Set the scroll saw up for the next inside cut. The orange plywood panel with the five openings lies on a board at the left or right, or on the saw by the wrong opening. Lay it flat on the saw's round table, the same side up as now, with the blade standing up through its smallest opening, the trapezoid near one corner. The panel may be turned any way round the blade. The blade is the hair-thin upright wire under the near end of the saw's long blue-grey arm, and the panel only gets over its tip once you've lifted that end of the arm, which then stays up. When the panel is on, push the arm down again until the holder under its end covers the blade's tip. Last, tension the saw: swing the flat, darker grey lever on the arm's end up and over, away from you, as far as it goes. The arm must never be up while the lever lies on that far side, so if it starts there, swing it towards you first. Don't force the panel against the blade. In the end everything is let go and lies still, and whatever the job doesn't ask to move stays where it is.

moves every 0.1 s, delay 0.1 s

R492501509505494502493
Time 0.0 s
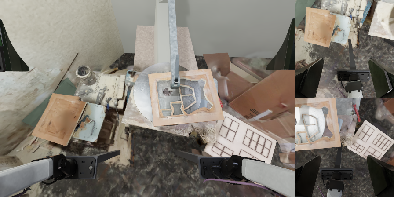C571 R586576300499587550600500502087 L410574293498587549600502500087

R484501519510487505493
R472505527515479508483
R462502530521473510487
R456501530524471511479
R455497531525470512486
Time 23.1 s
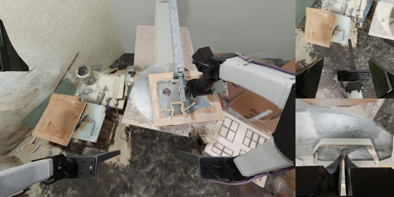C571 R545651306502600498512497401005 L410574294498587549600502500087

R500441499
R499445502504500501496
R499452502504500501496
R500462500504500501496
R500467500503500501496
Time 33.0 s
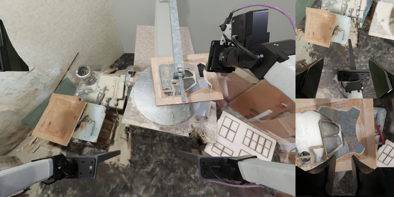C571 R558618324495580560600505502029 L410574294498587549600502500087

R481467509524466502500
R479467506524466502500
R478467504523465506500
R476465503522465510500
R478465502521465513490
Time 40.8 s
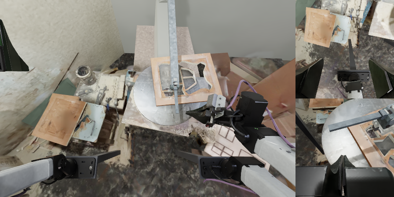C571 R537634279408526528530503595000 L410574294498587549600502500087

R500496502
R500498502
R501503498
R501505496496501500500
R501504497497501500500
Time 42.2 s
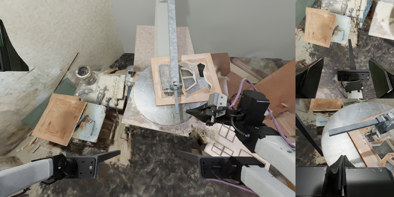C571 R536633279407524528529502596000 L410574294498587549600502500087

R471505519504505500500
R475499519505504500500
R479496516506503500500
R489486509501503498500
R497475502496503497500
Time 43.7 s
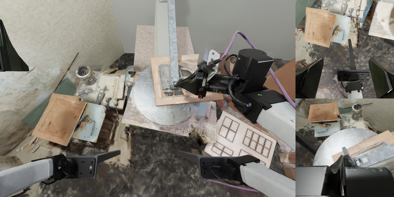C571 R524610304408526528530507595000 L410574294498587549600502500087

R499502557508499500500
R501510557509499500500
R502512547509500500500
R502510538510500500500
R502506531511501499500
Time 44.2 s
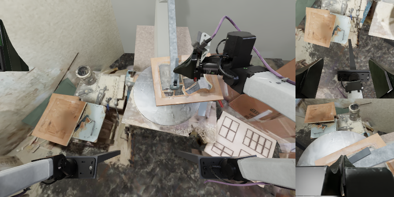C571 R523617318407527525529511595000 L410574294498587549600502500087

R502505529510501499500
R502503526510501499500
R504504523509502498500
R505504521508504498500
R506504521507504497500
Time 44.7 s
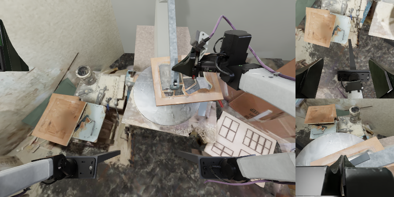C571 R522617320406524523525509596000 L410574294498587549600502500087

R509497511505504497500
R511490501503504497500
R521486492504502497514
R530482485504501497513
R538485483504500498530
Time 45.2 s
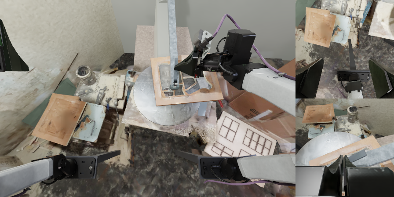C571 R526615320407525526528506596007 L410574294498587549600502500087

R538491480502498500520
R531496482501496501522
R524495484500496501511
R512491488502496502510
R506487492503496502500
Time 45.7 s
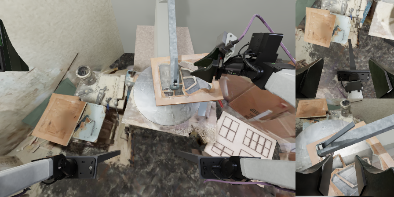C571 R541615318409527531533504594042 L410574294498587549600502500087

R500486494503496503500
R497486495503496503500
R496485496503496503500
R496486496503496503500
R496486496503497503500
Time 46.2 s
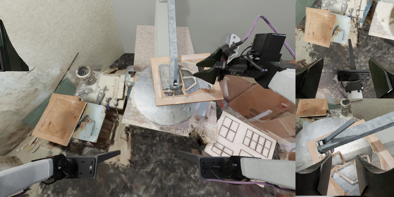C571 R543615317409527530532504595045 L410574294498587549600502500087

R496486496502497503500
R497487497502497502500
R498490498502498501500
R499494498
R499499498
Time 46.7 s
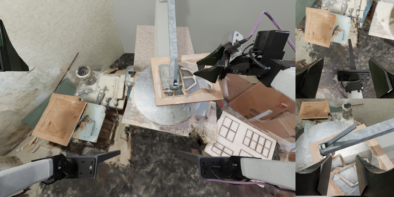C571 R542611317407525528530502595045 L410574294498587549600502500087

R500502499
R500503500
R500502500
R500502500
R500502500
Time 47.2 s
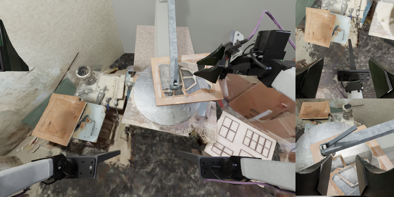C571 R542611316407524528529502596045 L410574294498587549600502500087

R500502500
R500502500
R500502500
R500502500
R500502500
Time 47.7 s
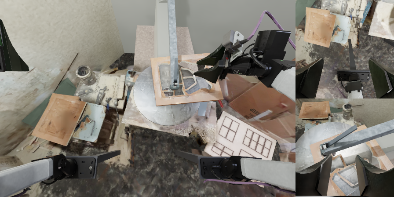C571 R542611316407524528529502596045 L410574294498587549600502500087

R500502500
R500502500
hold
hold
hold
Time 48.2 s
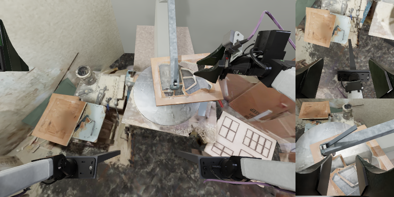C571 R542611316407524528529502596045 L410574294498587549600502500087

done
